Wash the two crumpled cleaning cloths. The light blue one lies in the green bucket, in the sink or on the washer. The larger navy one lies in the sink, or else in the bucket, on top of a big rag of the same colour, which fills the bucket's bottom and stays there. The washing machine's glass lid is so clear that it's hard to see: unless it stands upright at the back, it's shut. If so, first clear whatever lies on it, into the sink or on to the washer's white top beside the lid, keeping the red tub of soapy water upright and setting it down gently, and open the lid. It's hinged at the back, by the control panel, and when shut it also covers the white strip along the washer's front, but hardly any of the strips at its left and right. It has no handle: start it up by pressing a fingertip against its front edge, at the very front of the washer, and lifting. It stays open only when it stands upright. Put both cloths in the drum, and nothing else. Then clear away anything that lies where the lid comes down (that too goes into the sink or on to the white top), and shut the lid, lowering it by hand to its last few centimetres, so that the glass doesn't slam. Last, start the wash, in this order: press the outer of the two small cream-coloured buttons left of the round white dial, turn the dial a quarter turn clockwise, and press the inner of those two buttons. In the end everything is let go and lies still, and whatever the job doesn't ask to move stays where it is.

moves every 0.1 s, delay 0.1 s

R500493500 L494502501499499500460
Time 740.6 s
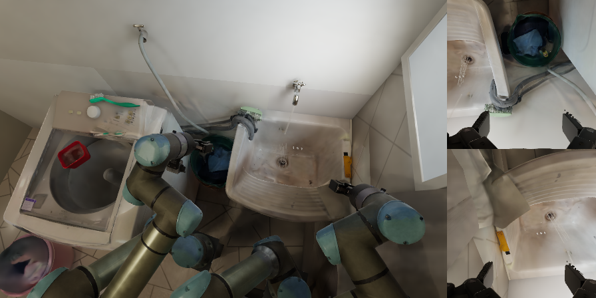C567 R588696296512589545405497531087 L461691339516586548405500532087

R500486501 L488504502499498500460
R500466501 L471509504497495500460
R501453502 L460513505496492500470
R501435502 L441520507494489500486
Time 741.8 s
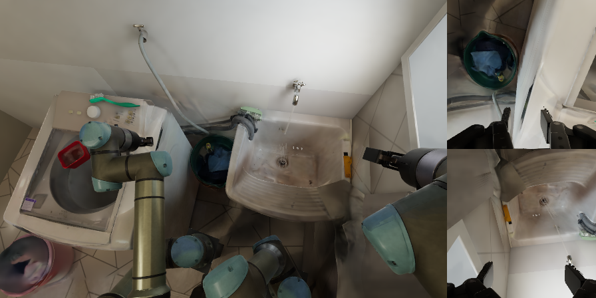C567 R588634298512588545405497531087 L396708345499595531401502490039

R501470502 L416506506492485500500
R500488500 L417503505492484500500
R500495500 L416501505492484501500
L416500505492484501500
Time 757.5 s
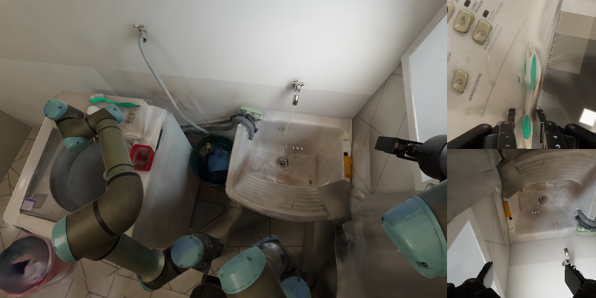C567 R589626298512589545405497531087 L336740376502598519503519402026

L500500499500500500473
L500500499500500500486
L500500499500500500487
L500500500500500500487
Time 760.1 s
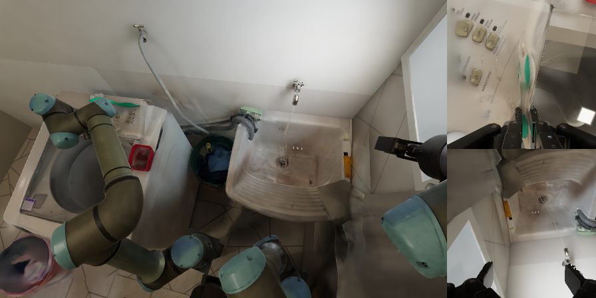C567 R589626298512589545405497531087 L336727373502598519503519402012

hold
hold
L502500495500503501490
L504500490500506501490
L511502476499514502490
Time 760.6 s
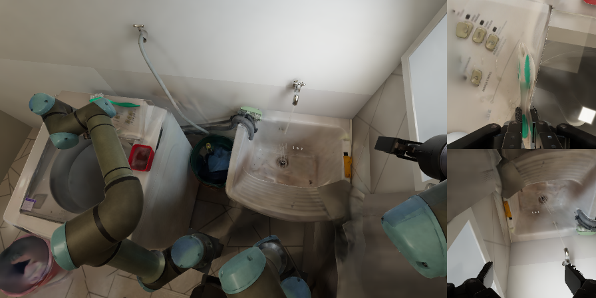C567 R589626298512589545405497531087 L337726371501598519500519402012

L515503466499519503490
L523505449499529504490
L527505440500534505490
L531506431499540505490
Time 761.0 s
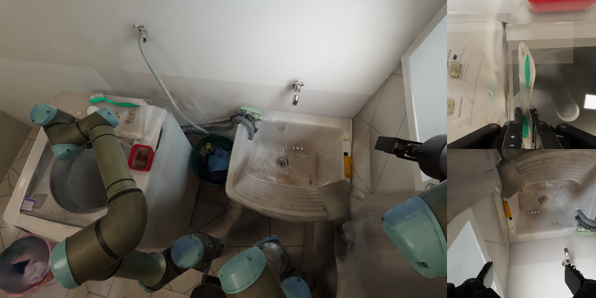C567 R589626298512589545405497531087 L344728355503598517467517407012

L532505430499540506490
L532506428499541506490
L533506428499541506490
L532506428499542506490
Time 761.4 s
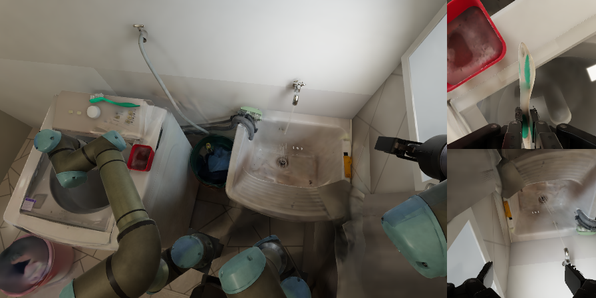C567 R589626298512589545405497531087 L356729330504599515424513436012

L532506429498542506490
L532506429499541506490
L532506429499541506490
L529510436499536505490
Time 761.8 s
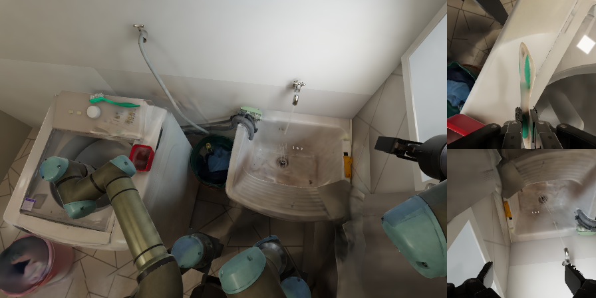C567 R589626298512589545405497531087 L369731304503599512402505483012

L525514444498532505490
L518525462499522503490
L513533474499516502490
L506535490500508501490
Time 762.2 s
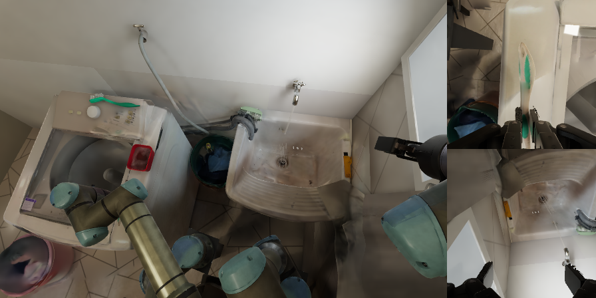C567 R589626298512589545405497531087 L376738288502599510401500515012

L504530496499504501490
L501521501
L501516501
L500510501
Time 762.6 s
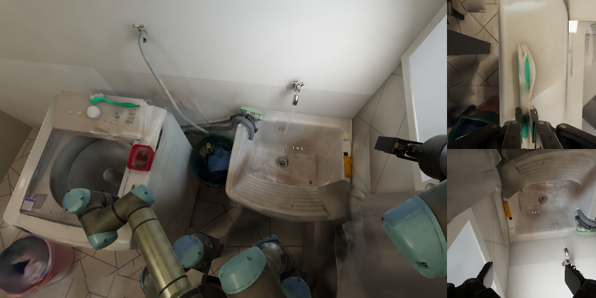C567 R589626298512589545405497531087 L377746288501600510402499519012

L501509500
L501505500
L501504500
hold
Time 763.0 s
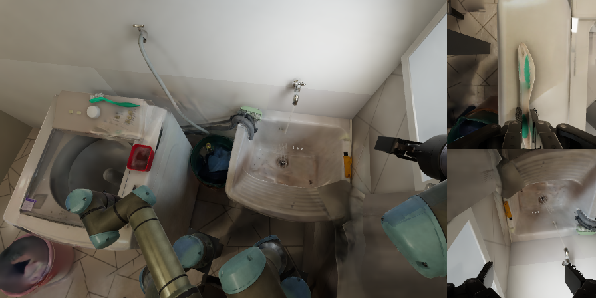C567 R589626298512589545405497531087 L377748288501600510402500519012

hold
hold
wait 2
L500500499500500499524
L500500499500500500524
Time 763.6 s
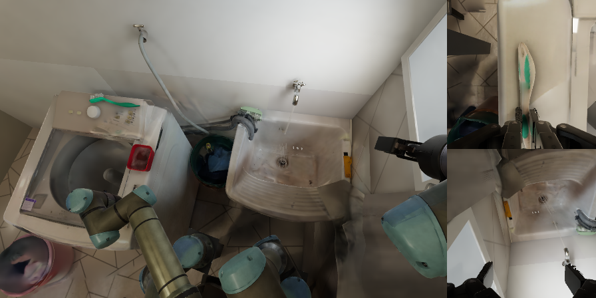C567 R589626298512589545405497531087 L377749288502600509402500519012

L500500500500500500524
L500499501500500500514
hold
hold
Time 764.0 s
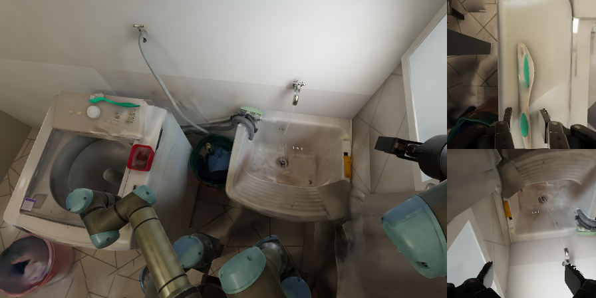C567 R589626298512589545405497531087 L377749288502600509402500519036

hold
hold
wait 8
L500494499500500500540
L500489499500500500540
